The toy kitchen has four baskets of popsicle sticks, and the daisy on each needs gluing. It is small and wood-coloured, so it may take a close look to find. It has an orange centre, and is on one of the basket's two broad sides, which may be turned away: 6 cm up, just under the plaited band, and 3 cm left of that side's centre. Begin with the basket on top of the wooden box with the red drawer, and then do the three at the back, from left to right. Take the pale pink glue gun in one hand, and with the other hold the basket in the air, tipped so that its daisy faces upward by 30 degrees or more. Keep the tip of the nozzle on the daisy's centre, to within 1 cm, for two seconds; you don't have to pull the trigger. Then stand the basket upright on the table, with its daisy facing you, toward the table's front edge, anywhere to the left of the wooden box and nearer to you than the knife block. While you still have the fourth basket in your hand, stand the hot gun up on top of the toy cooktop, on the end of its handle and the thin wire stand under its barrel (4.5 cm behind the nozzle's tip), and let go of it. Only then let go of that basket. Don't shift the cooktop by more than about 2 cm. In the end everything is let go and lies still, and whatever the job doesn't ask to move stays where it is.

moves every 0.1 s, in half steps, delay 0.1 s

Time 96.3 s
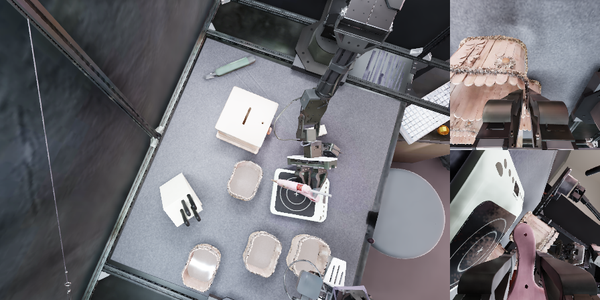C579 R562709257505529404444580521022 L552706205462591517463501407003

R508528514 L496522500
R508530514 L495522501502502504498
R508526514 L496516500
R508522514 L496510500
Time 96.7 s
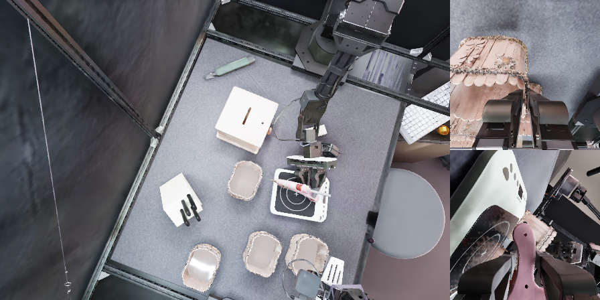C579 R562711257505529404444580521022 L551708205462591517463502407003

R508520514 L497506501
R508522514 L496506500
R508522514 L496506500
R506516510 L497504501
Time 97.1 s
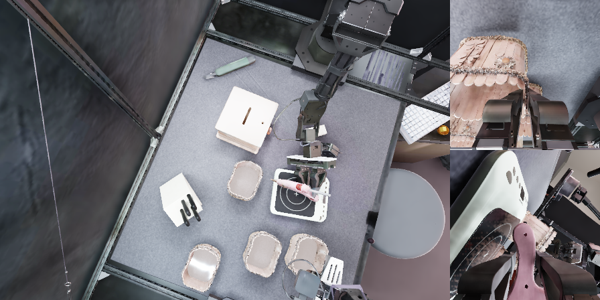C579 R562712258506530405444580522022 L551709205461590518463502407003

R505510507
R502504504
hold
hold
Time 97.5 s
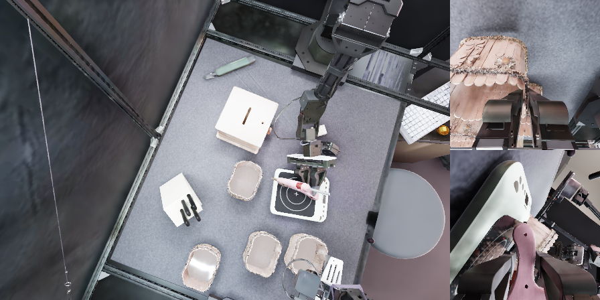C579 R563713259506531405445580523022 L551709205460590518462502407003

hold
R500500500500500500518
R501500498500500500518
R501500498500500500515
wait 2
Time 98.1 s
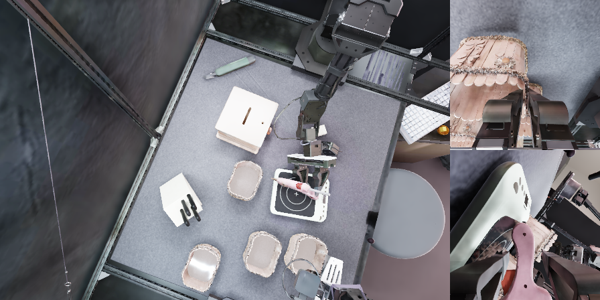C579 R563713259506531405445580522039 L551709205460590518462502407003

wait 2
R498498508
R498496515
R496488530
R492478542
R488458548
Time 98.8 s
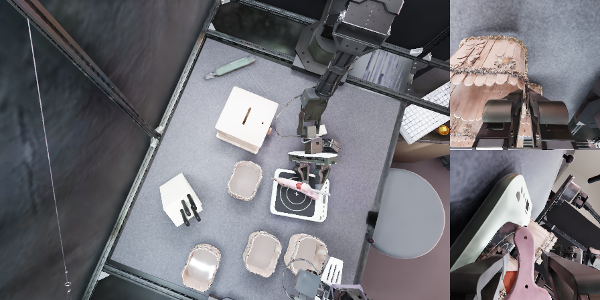C579 R564714262507532406445580523039 L551709205460590518462502407003

R485446554
R488430553
R490422550
R489434538
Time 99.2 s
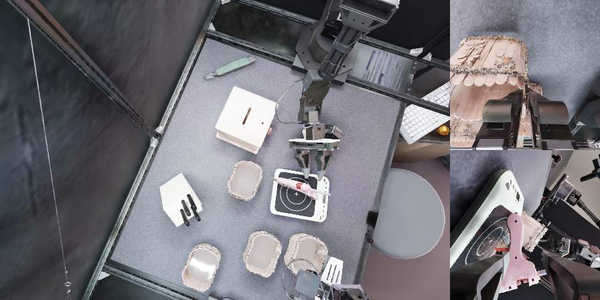C579 R563704270507531405444580522039 L551709205460590518462502407003

R490450529
R492476518
R492488509
R491496504
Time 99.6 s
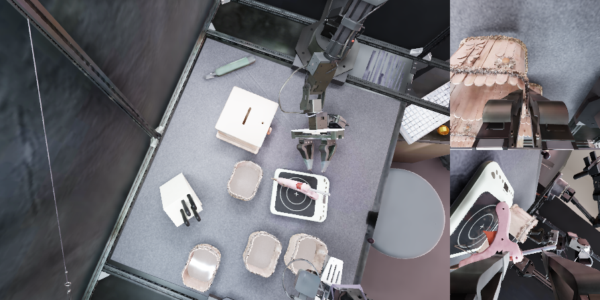C579 R563697275507531405444580522039 L551709205460590518462502407003

R492498502
R492498502
R489498503
R492498502
R495498501
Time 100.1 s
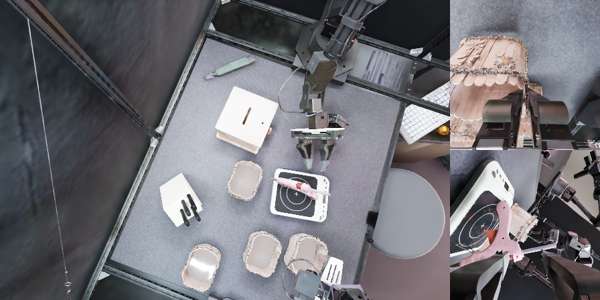C579 R563696275507531405444580522039 L551709205460590518462502407003

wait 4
L500506500
L502512504
L502518504499500497498
L500520504
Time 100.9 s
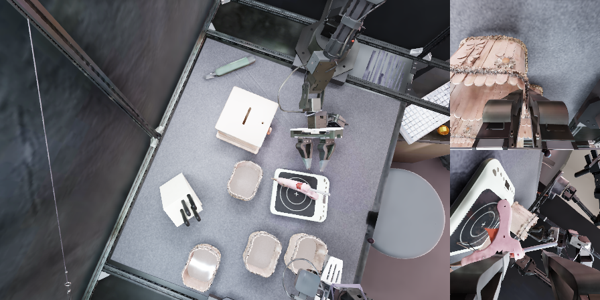C579 R562696275506531405445580523039 L551711205461590518462502408003

L498514503
L498506503
L495502504
L495502504
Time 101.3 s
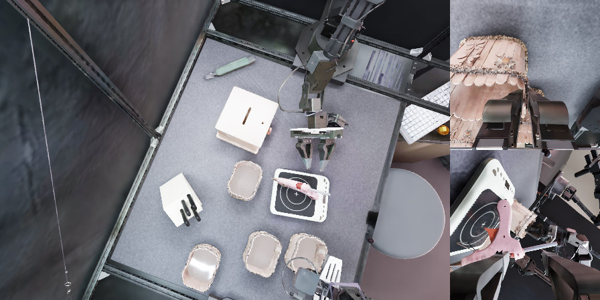C579 R562696275506531405445580523039 L552712205461590518461502408003

L496502502
L496502502
L498500503500498500519
L498500503500498500519
L496500502500500500514
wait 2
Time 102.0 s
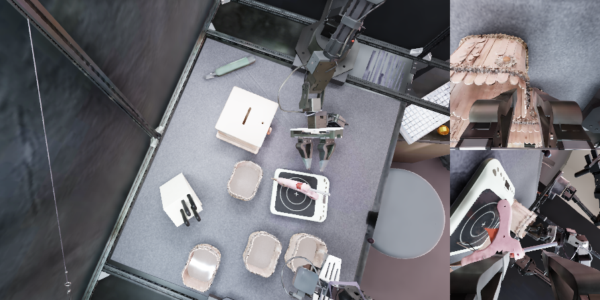C579 R562696275506531405445580523039 L551713206461590518462502408021

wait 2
L500484500
L500468500
L503436499
L508412502
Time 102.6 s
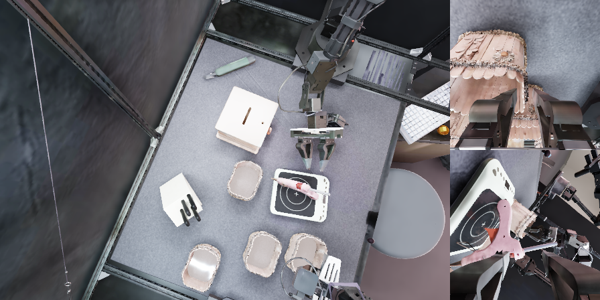C579 R562696275506531405445580523039 L550710206460590518462501408021

L510418503
L509434501
L509460501
L508478502
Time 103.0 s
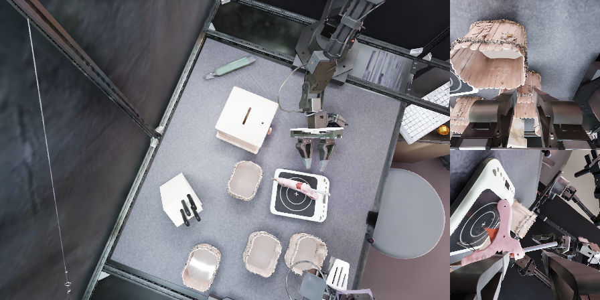C579 R562696275506531405445580523039 L550699206460590518462501408021

L509490501
L510490503
L508490502
L508492502
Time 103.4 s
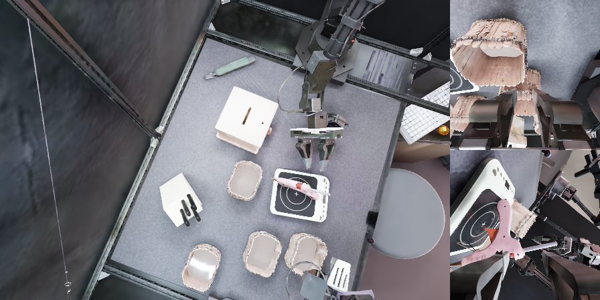C579 R562696275506531405445580523039 L550697206460590518462501408021

L506494501
L506496501
L504498500
hold
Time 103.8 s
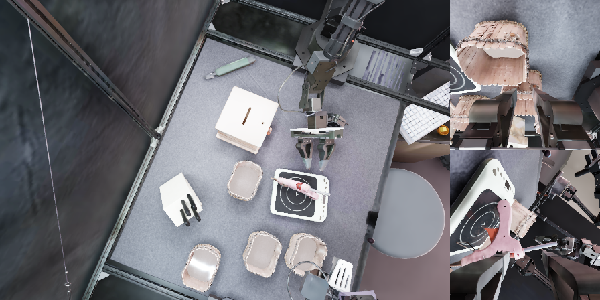C579 R562696275506531405445580523039 L551697206461590518462502408021

hold
hold
hold
hold
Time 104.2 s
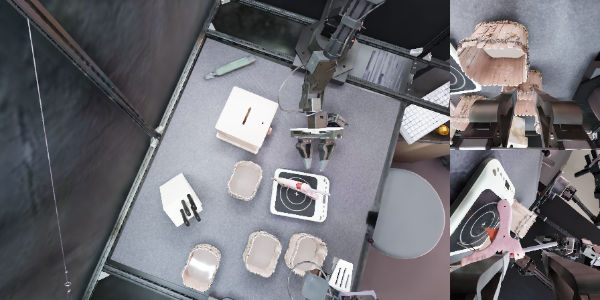C579 R562696275506531405445580523039 L551696206461590518462502408021

hold
hold
hold
hold
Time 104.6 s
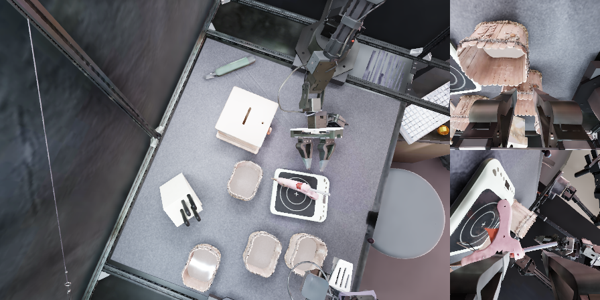C579 R562696275506531405445580523039 L551696206461590518462502408021

hold
hold
hold
hold
